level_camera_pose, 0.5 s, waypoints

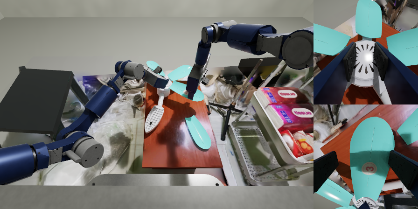R 187 525 526, 8 98 17, -44 19 -88, 86. L 42 531 607, 55 64 53, 70 -2 -71, 28. Base. Camera 640, 0 77 63, 100 -1 0
R547631382508598517456519412086 L511633402555564553570498429028 B500500500

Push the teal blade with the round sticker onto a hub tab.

R547626380508598517456519412086 L509632401553566553571500429029
